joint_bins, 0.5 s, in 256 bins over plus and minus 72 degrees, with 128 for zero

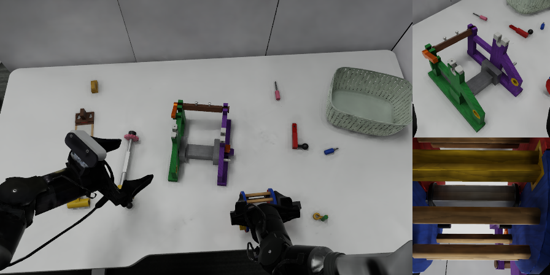R joints 70 94 -31 -76 42 -49, 223 -102 87, 70 3 -71, -6 100 -1, 72. L joints 3 64 -35 -67 46 91, 270 163 231, 51 -66 -55, -76 -64 7, 99. Camera 14 11 861, 43 0 -90, -4 -100 -2

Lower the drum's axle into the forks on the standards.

124 129 87 141 143 97 78 137 148 101 126 151 114 255
